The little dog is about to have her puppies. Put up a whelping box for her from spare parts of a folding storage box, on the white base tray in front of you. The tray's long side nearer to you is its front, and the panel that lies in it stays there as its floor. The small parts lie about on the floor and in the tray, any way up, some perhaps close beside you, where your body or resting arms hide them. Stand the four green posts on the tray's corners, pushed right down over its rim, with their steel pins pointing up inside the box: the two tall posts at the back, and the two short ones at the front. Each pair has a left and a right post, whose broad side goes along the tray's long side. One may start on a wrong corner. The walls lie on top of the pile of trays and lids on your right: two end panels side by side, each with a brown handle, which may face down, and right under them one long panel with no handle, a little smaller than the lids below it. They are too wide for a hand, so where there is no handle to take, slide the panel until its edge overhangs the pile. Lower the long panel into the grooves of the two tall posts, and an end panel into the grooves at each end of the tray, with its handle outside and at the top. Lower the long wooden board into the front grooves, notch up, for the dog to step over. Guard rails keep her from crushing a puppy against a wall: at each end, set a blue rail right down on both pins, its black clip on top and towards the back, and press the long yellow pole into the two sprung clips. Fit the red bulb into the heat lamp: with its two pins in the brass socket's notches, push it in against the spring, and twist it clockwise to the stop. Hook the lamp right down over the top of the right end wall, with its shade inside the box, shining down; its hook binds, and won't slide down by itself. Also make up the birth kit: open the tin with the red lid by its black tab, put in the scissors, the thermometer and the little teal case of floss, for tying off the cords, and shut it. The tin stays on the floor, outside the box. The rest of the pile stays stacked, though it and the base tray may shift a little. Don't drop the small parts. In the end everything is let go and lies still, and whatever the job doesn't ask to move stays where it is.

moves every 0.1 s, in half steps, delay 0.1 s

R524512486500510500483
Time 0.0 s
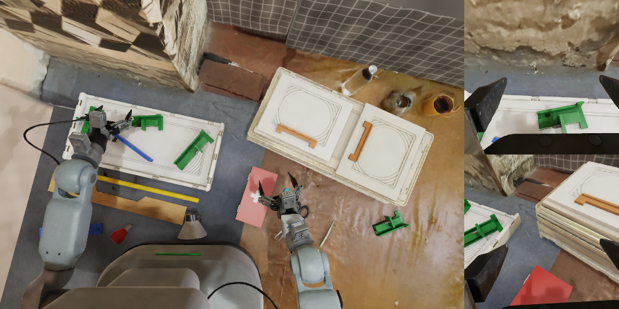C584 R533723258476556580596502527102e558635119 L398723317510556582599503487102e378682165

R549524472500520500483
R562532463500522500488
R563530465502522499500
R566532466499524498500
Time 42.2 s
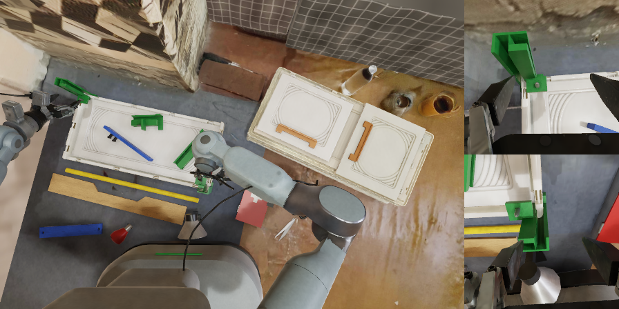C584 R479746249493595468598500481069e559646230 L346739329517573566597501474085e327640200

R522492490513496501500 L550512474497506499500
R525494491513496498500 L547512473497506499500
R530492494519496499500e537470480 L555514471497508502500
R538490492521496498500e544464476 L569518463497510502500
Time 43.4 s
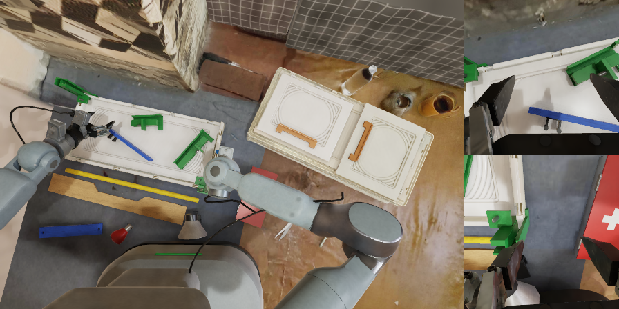C584 R489744247496599488599502485069e571638223 L376747312523577559592503461085e328643195

L552512473496508501500
L547510476498506501500
L555514471497506502500
L573518461496510501500
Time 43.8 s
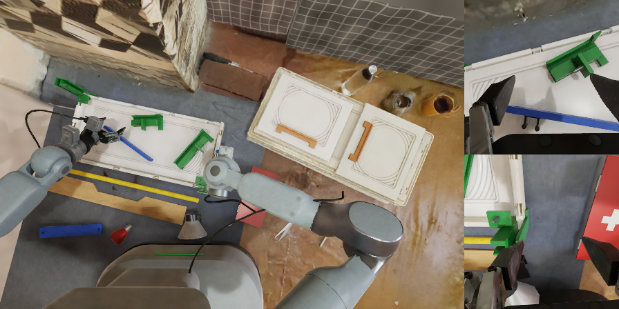C584 R489744248496599488599502485069e571637224 L386749307525579556590503457085e329645195

L551508476497506499500
L545510474497506499500
Re499488510 L555514471497508502500
Re499488510 L571518462496508501500
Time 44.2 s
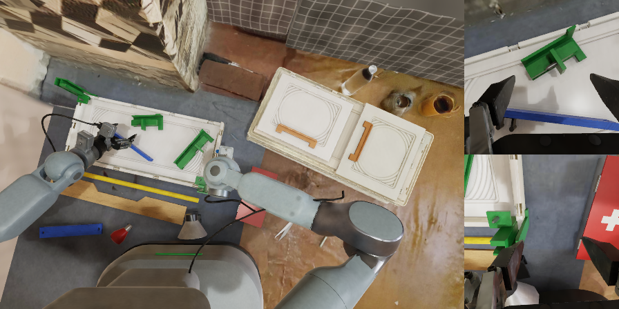C584 R489744248496599488599502485069e571636224 L397752301527580553588502452085e331648195

L550510474497506499500
L545510474498506501500
L553514472497508502500e510508515
L574516460496510501500e515512519
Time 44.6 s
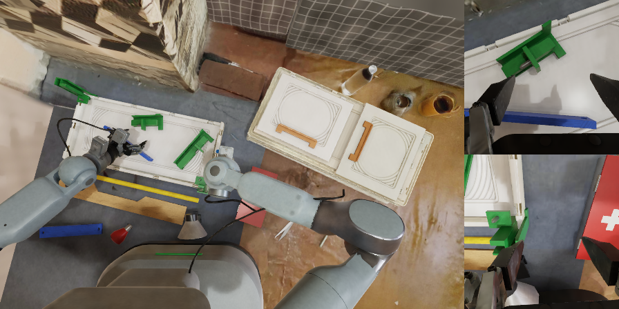C584 R489744248496599488599502485069e571635225 L407755295528582550586502449085e334651196

L545508477498506501500
L548508478498506501500
L553512472497506502500
L574514463496510501500
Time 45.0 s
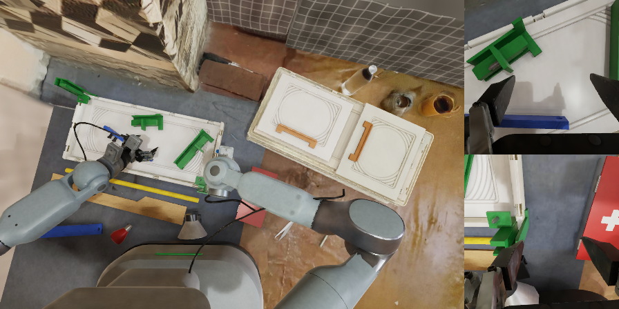C584 R489744248496599488599502485069e571635226 L418757289529583547583502445085e336654198

L547510473497506499500e511506519
Re500490507 L544510476498506501500e511504524
Re498490508 L551512476498508504500
L567514467496510501500
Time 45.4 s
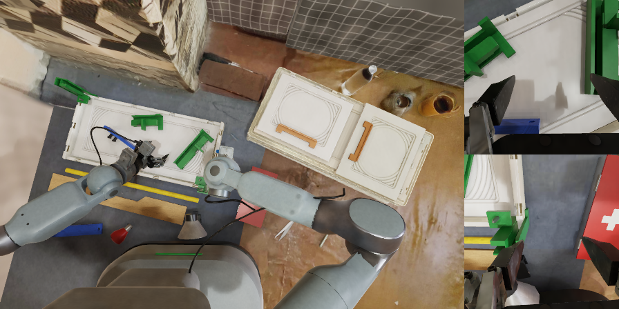C584 R489744248496599488599502485069e571634226 L428760283530585544581502441085e340656201

L548508478497506499500
L534508482498504501500
L534508482e511500524
L534510479498504501500e510496529
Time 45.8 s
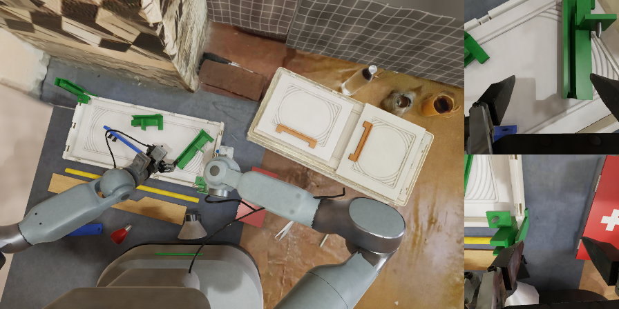C584 R489744248496599488599502485069e571634226 L438762279532586541578501438085e344660203

L524506489499506503500
L519504492
L514504493
L513506491500502500500e504492521
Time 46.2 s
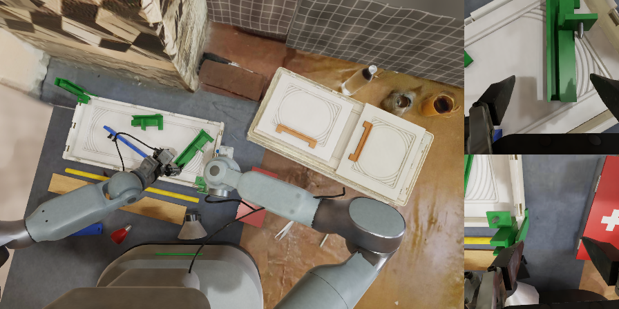C584 R489744248496599488599502485069e571634227 L443763276532586540577501436085e346660207

L513506491e503490527
L509504496499504503500
L512504497
L511504498
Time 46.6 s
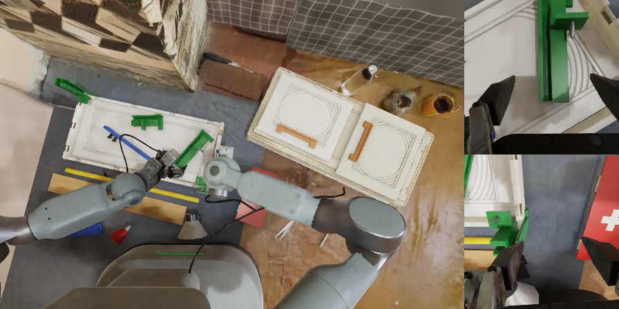C584 R489744248496599488599502485069e571634227 L445764274532586539576501435085e347659210

L502502499e500492514
Le497490514
L498500504
hold
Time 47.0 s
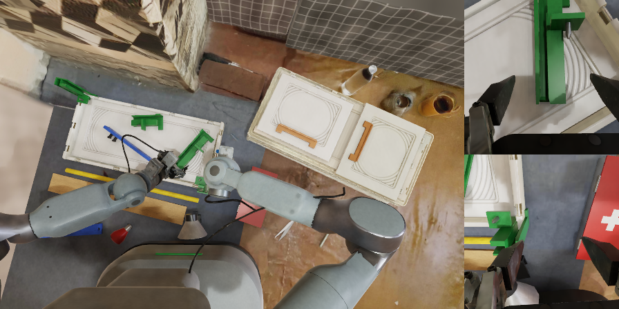C584 R489744248496599488599502485069e571634227 L446764274532587538576501435085e348659212

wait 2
L512526514
L518544524499500498500
L514542522
L504536521
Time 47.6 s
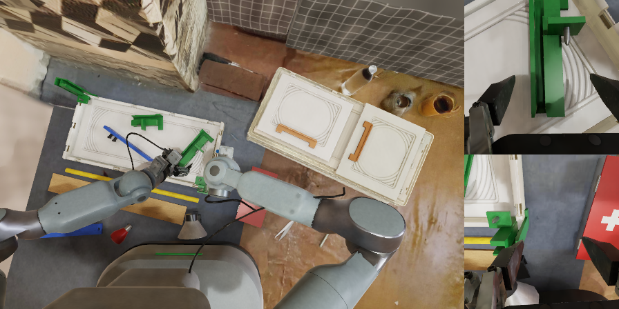C584 R489744248496599488599502485069e571634227 L449769276533586538575500434085e352661214

L508532516499498498500
L507528514e517500522
L501524512e516496523
L501512509
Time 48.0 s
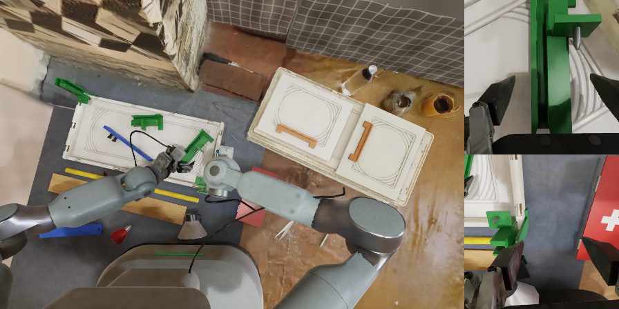C584 R489744248496599488599502485069e571634227 L451775279534586538576498435085e356663217

L501510504
L503512505
L504514507
L504514507
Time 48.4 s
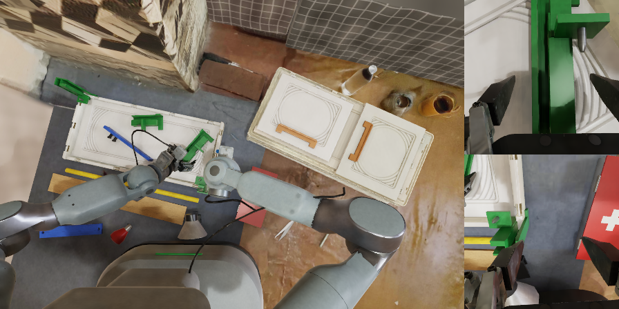C584 R489744248496599488599502485069e571634227 L452777280534586538576499435085e358663219

L504512507
L503510505
L499506503500500500460
L498502501500500500460e499494510
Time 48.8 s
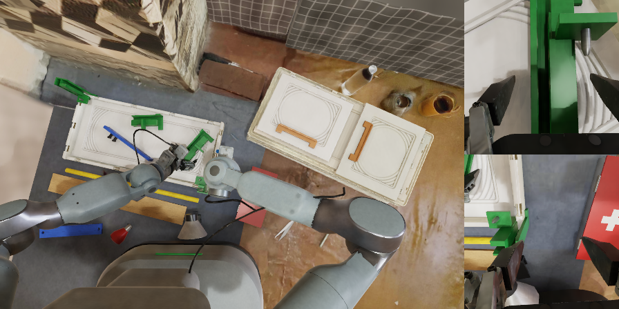C584 R489744248496599488599502485069e571634227 L453779281534586538576499435080e360664219

L498500501500502500460e499494510
L497500502501502502460
L498500501501500502460
L498500501500500500460
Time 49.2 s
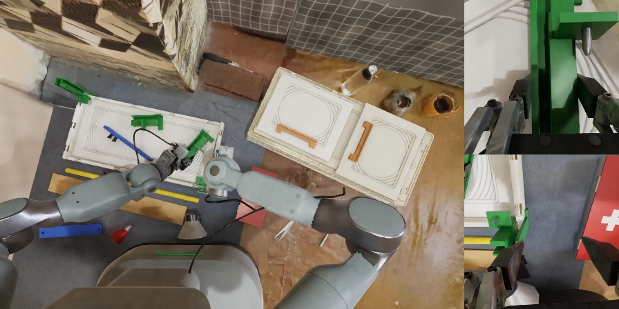C584 R489744248496599488599502485069e571634227 L453779282534586538576499435045e360663220

L500500500500500500460
hold
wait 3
L500470500
L500440500
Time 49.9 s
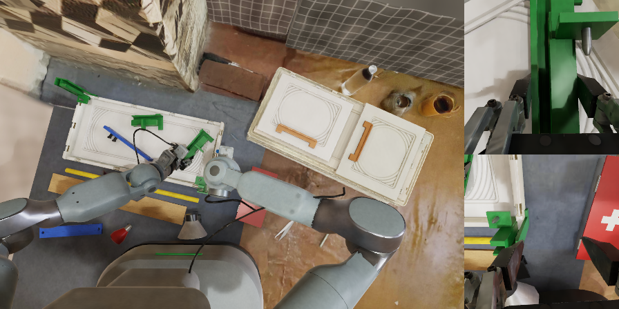C584 R489744248496599488599502485069e571634227 L452779281533587538576499435045e359663220

L508430504
L514426507501498494490
L509424503500496493490
L507444507501498494490
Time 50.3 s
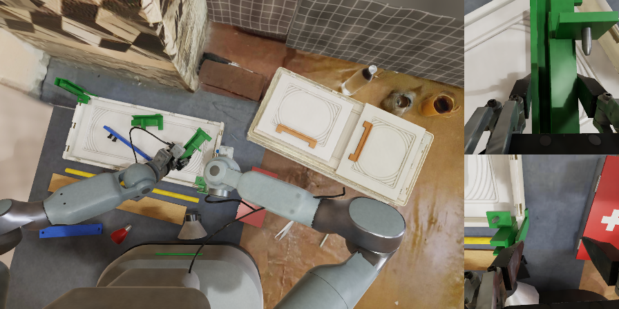C584 R489744248496599488599502485069e571634227 L451767281533587537577499436045e354659220

L505454511499490488490e480480506
L500456514496482483490e476480499
L493460522496478479490
L497466524495474474490
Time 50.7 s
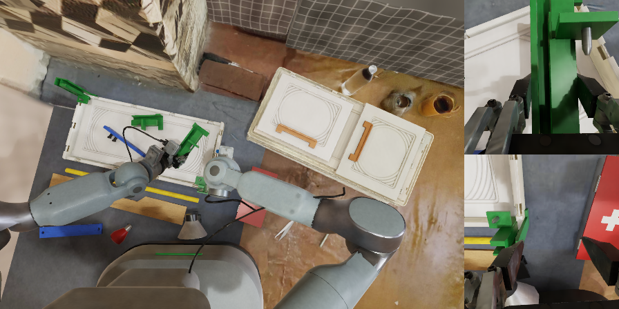C584 R489744248496599488599502485069e571634227 L451758283537584539582490444045e349656219

L492474520493472476490
L493474519495472474490
L496472522495472474490
L494474521493472476490
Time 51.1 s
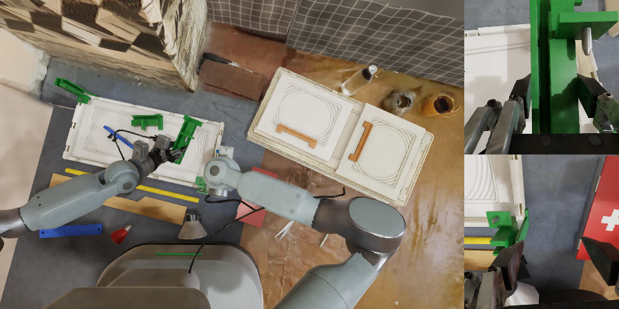C584 R489744248496599488599502485069e571634227 L449753288543579544589473463045e345656213

L494472523495472474490
L493474522495472474490
L492474520493472476490
L493472522495472474490
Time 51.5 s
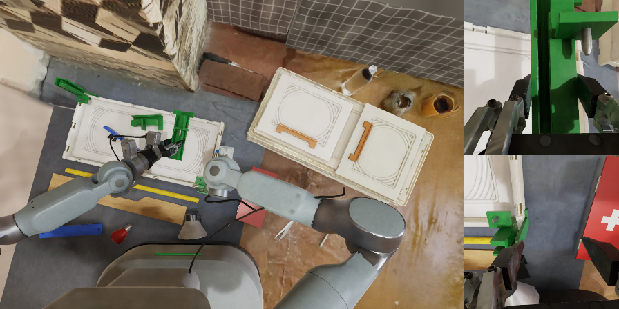C584 R489744248496599488599502485069e571634226 L447749292547573549588455483045e343657208

R487488521513494506495 L494472523495472474490
R473476539526488514495 L492474520493472476490
R469466540530484516500 L493472522496472476490
R469466540530484516500 L493470522496472476490e503516464
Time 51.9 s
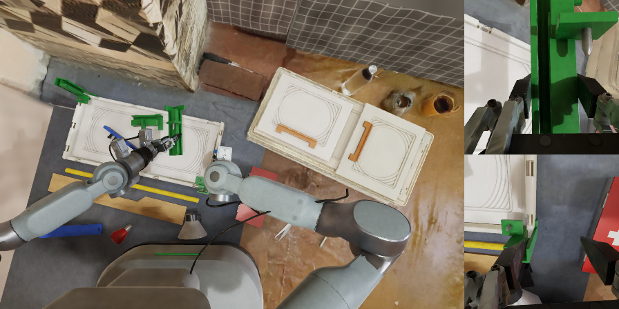C584 R486741254490600500599510492065e573632225 L446744296548568556580440504045e342658203

R466466539528484517500 L493472519495472474490e505518465
R470468537528486517500 L496470522494472473490
R471470536530486516500 L494472523495472474490
R470470534529484514500 L492470524495472474490
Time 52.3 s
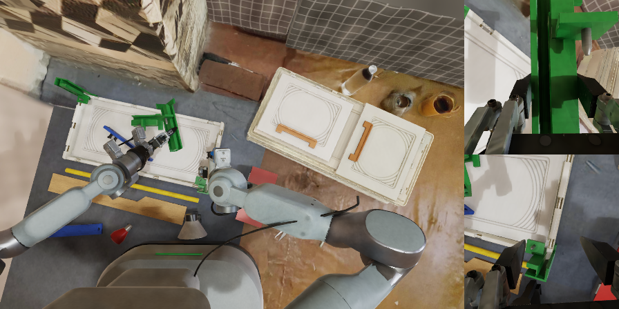C584 R479734264477595521597522506065e577629221 L443739300547562563566428522045e343661197

R470470534527484515500 L494470521495472474490
R471470536527484515500 L494470523496472476490
R474472537529486514500 L496470522497472473490
R472472538529486514500 L496470522497472473490
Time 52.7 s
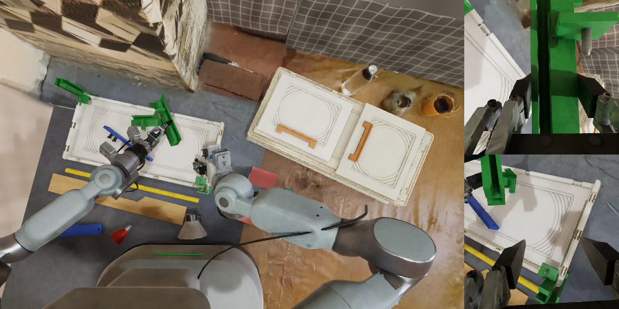C584 R473727274463585538593530524065e580628217 L441735304543557570545419538045e345664193

R474474537527484515500 L493470522495472474490
R477474542529486514500e506508479 L494468523495472474490
R480476542529488514500e502514482 L492468524495472474490e530526470
R476474543529486514500 L493470522495472474490e533528471
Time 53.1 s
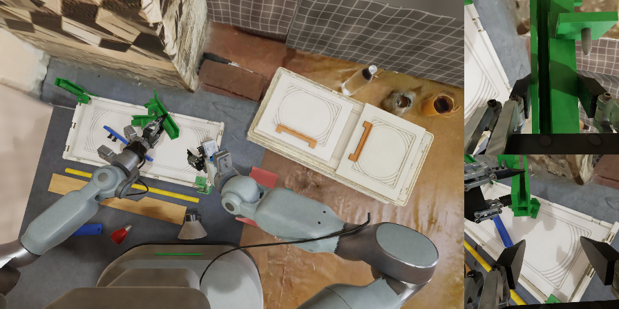C584 R466720282449570550585533541065e581628215 L439730309538553576521415549045e349668188

R479474548529486514500 L490470521495470474490
R476474547529486514500 L489468524496470476490
R478476546529486514500 L492468524496472476490
R477476544529486514500 L491468523497472473490
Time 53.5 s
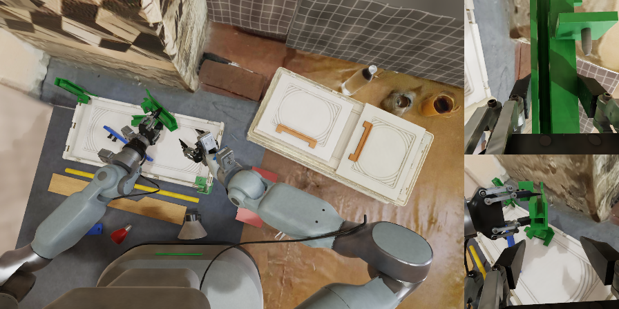C584 R459713291435551557575531558065e580631215 L437726313530551580495417555045e356673183

R481480544528488513500 L490470521496474476490
R484484537522490512500 L492476517497478481490
R488488532517494508500e485526503 L494478516499482484490e543522481
R496494519509498503500e492518498 L497484509500490493490e534516482
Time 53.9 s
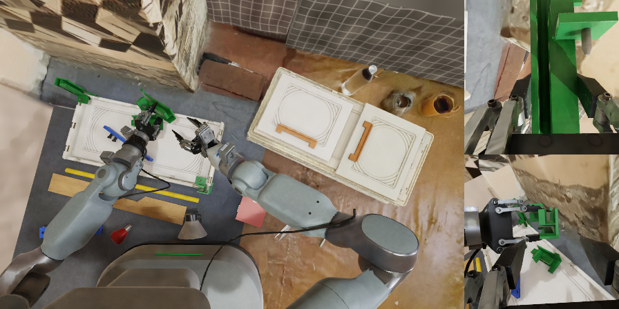C584 R454708299426533558566527570065e577634217 L435722316524550583473421555045e363677181

R496494515508498504500 L496486508500492493490
R494490516511496505500 L495484511499490491490
R492492517511496505500 L497486509500490493490
R496494515509496503500 L498486508500492493490
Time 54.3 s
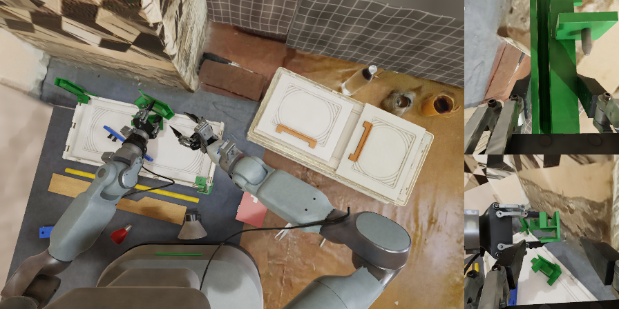C584 R452706302423526558564524573065e575637218 L435720318521550584465424554045e368680178

R496494512507496503500 L498488508500492493490e530512487
R496494512507498503500 L497486509501494494490e532512486
R496492515508498504500 L497488507500494493490
R495494511507498503500 L494488506501494494490
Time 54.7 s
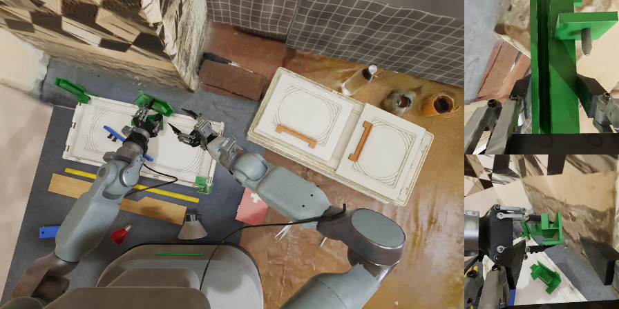C584 R451705304421521557561522576065e573638219 L434719319519550584459426553045e373681177

R500500507 L501490504
L499492503
L498492504
L499492503
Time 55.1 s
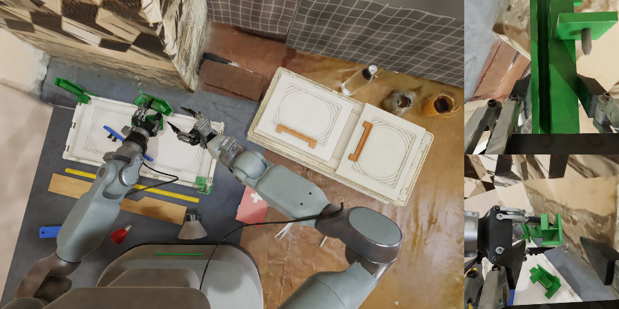C584 R451705305420519557560520577065e573639219 L434719319518550585457427553045e374682176

L499492503
L499494503
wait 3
R478504514
R463508527
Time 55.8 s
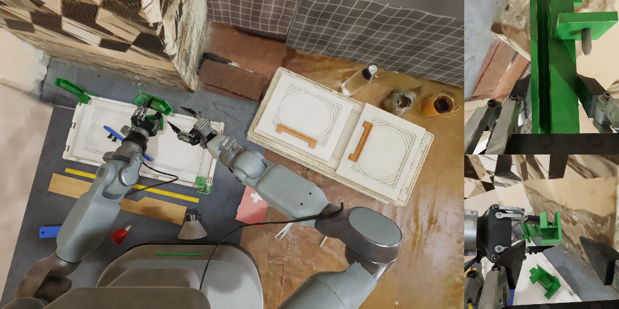C584 R450705306420519557560520577065e572640220 L434718319518550585457426552045e374682176

R466504525
R478506524
R478508522
R478504517497498499500
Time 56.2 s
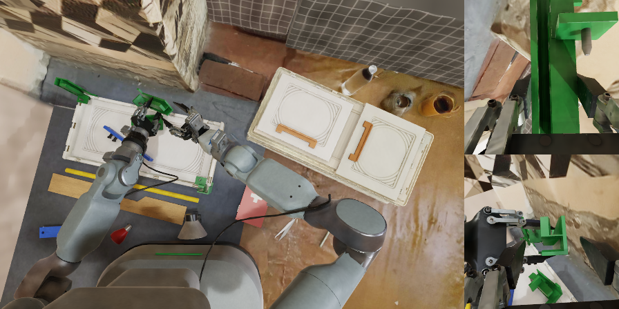C584 R443706310420519557560520577065e567643224 L434718319518550585457426552045e374682176

R487504516
R493500512
R492502506
R490502507
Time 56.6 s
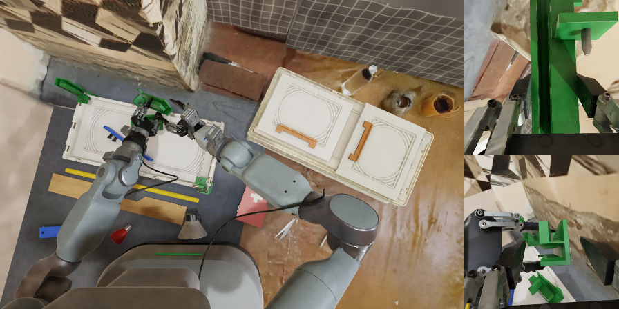C584 R440707313420520557560521577065e564644226 L434718319518550585457426552045e374682176

R487502509
R489502512e488512501
R491502511e490512499
R495502503500500500460
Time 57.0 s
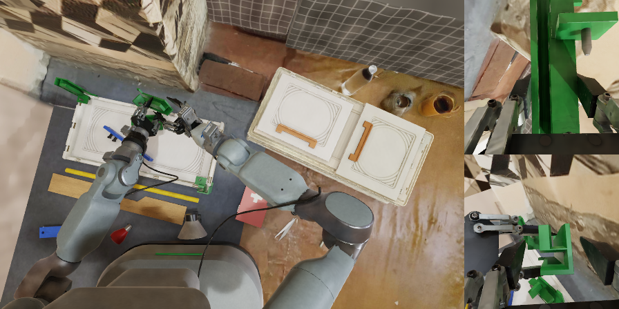C584 R438707315420520557560521577065e562646227 L434718319518549585457426552045e374682176

R497502499500500500460
R499502498500500500460
R500500500500500500466
R499500498500500500472
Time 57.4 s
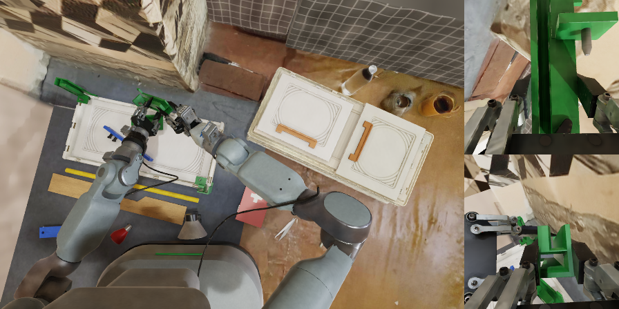C584 R438707315420520557560521577029e562647227 L434718319518549585457426552045e374682176

R499500498500500500472
R499500498500500500472
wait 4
L500500500500500500524
L500500500500500500524
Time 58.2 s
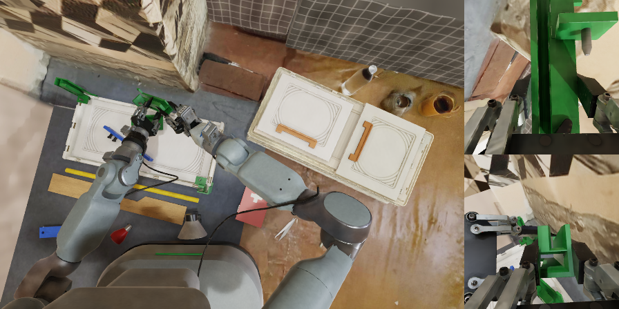C584 R438707315420520557560521577029e562647227 L434718319518549585457426552046e374682176

L500502500500500500521
L499504498498500501507
L498506497
L499504498
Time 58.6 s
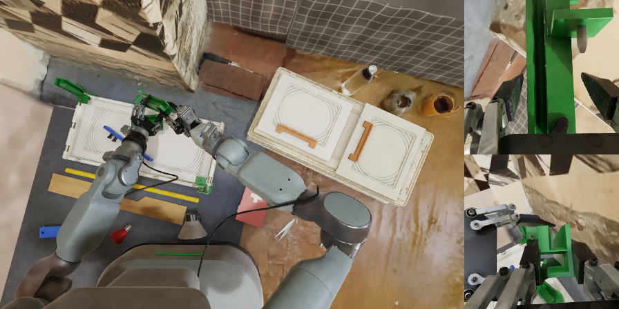C584 R438708314420520557560521577029e562647227 L434717320518549585457426552068e374682176

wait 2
L494488473
L487472448
L494474458
L494470458e505496451
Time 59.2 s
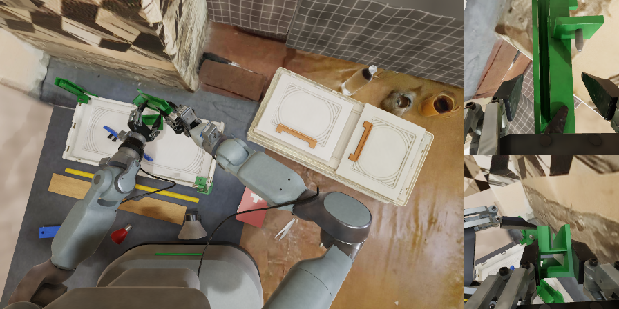C584 R438708315420520557560521577029e562647227 L433715314518550585457426552068e372681171

L489466447e508494437
L494472458
R522512500497492488490 L497484485
R545524499495486474490 L498494497
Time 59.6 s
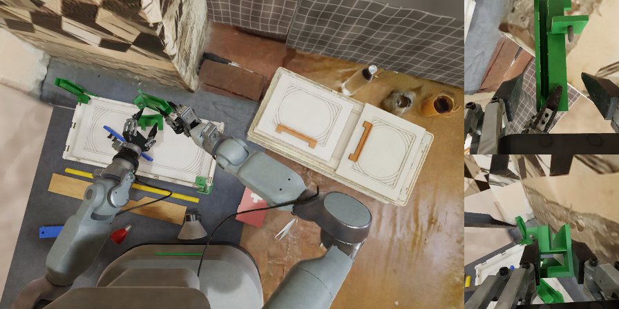C584 R438708314420521555559520578029e562646227 L431710306518550585457426552068e372680163

R561526505496484472490 L497500499e520504487
R556526501496482472490 Le524506486
R556530501494484470490
R561530505494486470490
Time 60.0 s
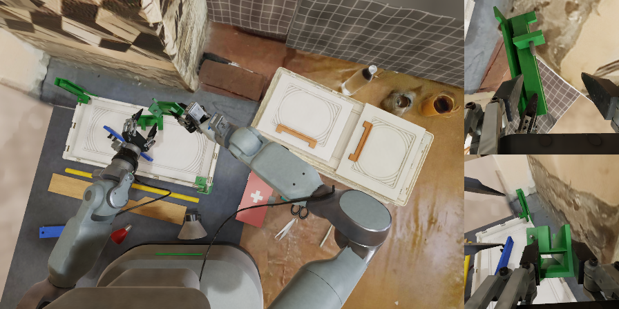C584 R448714313419539544552513584029e567637229 L431710306518550585457426552068e374680161

R560528503494484470490
R561530505494484470490e507476507
R562528507494484470490e503480508
R560526508494486470490 Le516504492
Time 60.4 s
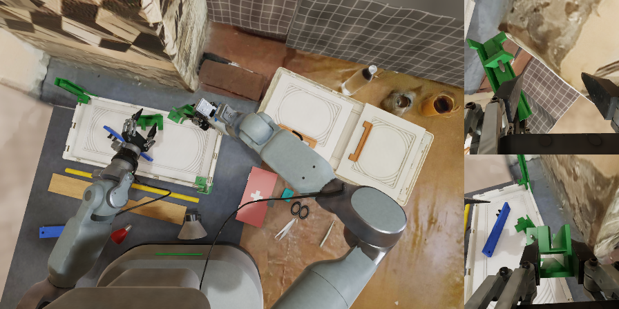C584 R459720312425558531542506590029e569631231 L431710306518550585457426552068e375680161

R563524511494486470490 Le516504492
R561530505494484470490
R538520506498492482490
R531514506497494485490
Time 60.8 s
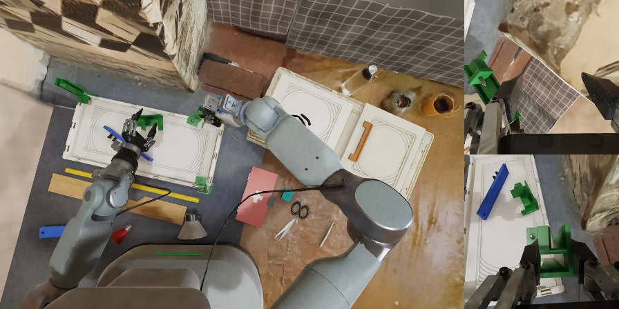C584 R470725313435573521533502594029e568626235 L431710306518550585457426552068e376681160

R536520500495490482490
R539518505495490482490
R525512505498496489490
R521512503499498491490
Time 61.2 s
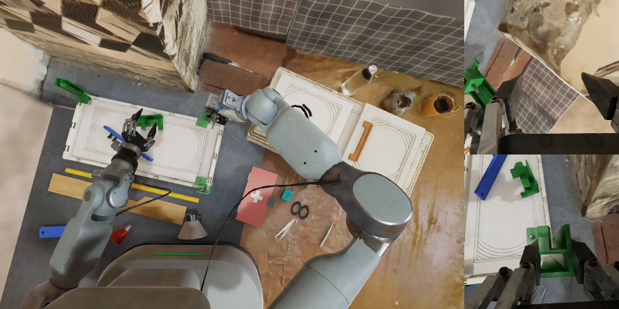C584 R476728312442580515527501596029e567623238 L431710306518550585457426552068e376681160

R523514502498496489490
R521510503498496489490
R519508504499496491490
R518510502497496492490
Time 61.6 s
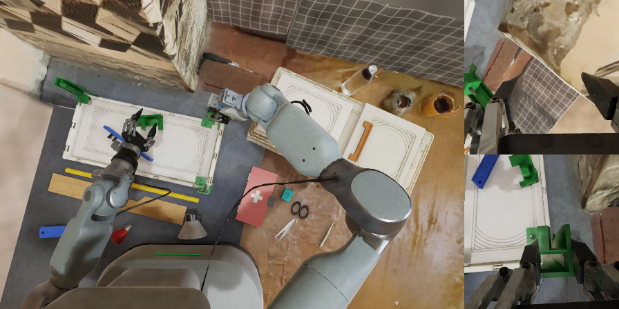C584 R479729312446584513523500597029e566622239 L431710306518550585457426552068e377681160

R518510502497498492490
R519510504499498491490e497504502
R516508502498498494490
R507504503
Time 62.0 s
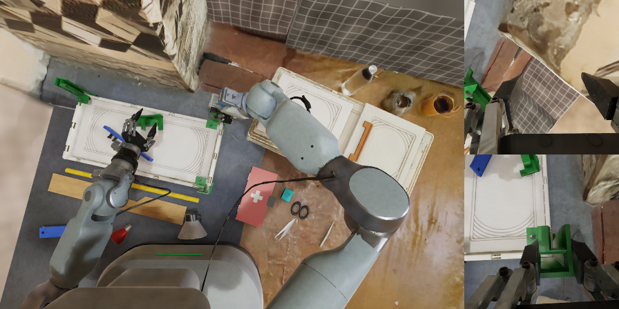C584 R482731312451586510520500598029e565621240 L431710306518550585457426552068e377681160

R502502503
R502500503
hold
R504502502
R504502502
